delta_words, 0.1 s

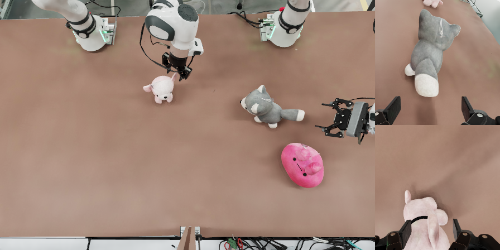R -84 898 567, -19 98 -4, 82 13 -56, 66. L 521 875 352, -63 63 46, 23 -41 88, 89. Camera 1041, -3 94 34, 100 3 0

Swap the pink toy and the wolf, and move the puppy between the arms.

R left 1 down 12 near 1 tipaway 0 open 1 L left 3 up 32 near 11 tipnear 1 cw 2 tipright 3 close 1
